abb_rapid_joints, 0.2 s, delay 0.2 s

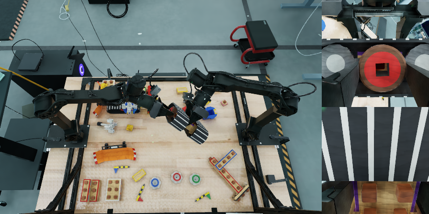R joints -24 85 72 -49 -54 2, 1 -100 240, -65 55 -51, 66 8 -75, 63. L joints 14 92 68 1 29 -42, 31 -26 274, -27 -90 -34, -66 -8 74, 51. Camera -304 19 1016, 43 -1 -90, -1 -100 0
T_ROB_R: MoveAbsJ [-23.6,85.0,71.6,-49.4,-54.4,1.5], vmax, fine, tool0;
T_ROB_R: g_MoveTo 63.1;
T_ROB_L: MoveAbsJ [14.0,91.6,68.1,1.0,29.0,-42.1], vmax, fine, tool0;
T_ROB_L: g_MoveTo 51.0;

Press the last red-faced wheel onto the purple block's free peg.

T_ROB_R: MoveAbsJ [-23.6,85.0,71.6,-49.4,-54.5,1.5], vmax, fine, tool0;
T_ROB_R: g_MoveTo 22.0;
T_ROB_L: MoveAbsJ [13.5,92.5,67.6,2.9,28.6,-42.6], vmax, fine, tool0;
T_ROB_L: g_MoveTo 10.5;
